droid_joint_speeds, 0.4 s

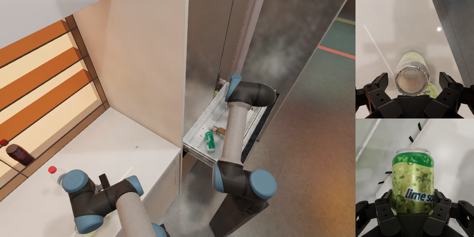R joints -218 -23 68 -146 -94 74, 710 -657 91, 10 -17 -98, -92 37 -16, 62. L joints -174 -118 146 -118 -90 89, 235 406 376, 0 0 -100, -99 -11 0, 85. Camera -126 198 1313, 55 -25 -79, -41 -91 0

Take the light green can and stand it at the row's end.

[-0.03, -0.35, 0.33, 0.18, 0.18, 0.43, 0.74, -0.49, -0.29, -0.13, 0.43, 0.00, -0.49, 0.01]
